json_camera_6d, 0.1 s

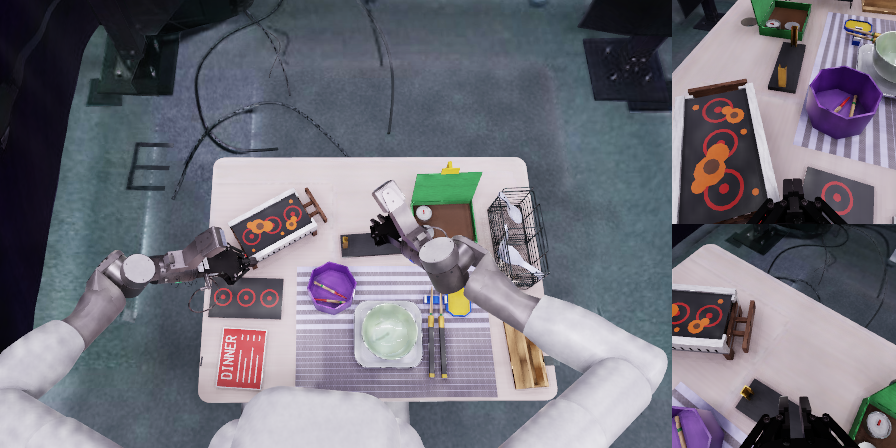R 91 -7 1207, -40 -30 86, 82 -55 19, 10. L -183 83 1224, 80 -3 60, 30 89 -35, 0. Camera 1281, 1 -35 -94
{"right": {"position": [0.091, -0.007, 1.207], "rotation": [-0.414, -0.780, -0.469, 0.816, -0.546, 0.189], "gripper": 0.010}, "left": {"position": [-0.183, 0.083, 1.224], "rotation": [0.522, -0.460, -0.718, 0.297, 0.887, -0.353], "gripper": 0.000}}

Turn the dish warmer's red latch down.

{"right": {"position": [0.030, -0.026, 1.227], "rotation": [-0.374, -0.786, -0.493, 0.832, -0.519, 0.196], "gripper": 0.000}, "left": {"position": [-0.239, 0.071, 1.234], "rotation": [0.473, -0.462, -0.751, 0.335, 0.882, -0.331], "gripper": 0.000}}
